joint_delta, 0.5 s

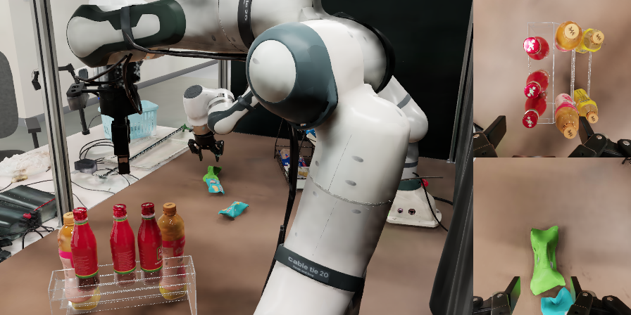R joints 17 42 -11 -86 -27 125 101, 720 -514 106, 9 -46 -88, -98 -22 2, 62. L joints -6 -12 -15 -112 -2 100 -57, 461 344 414, 0 0 -100, 60 -80 0, 87. Camera -147 1107 777, 39 -85 -34, -91 -42 0

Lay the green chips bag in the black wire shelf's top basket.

R491553488538492526508500 L500501500500500500500499
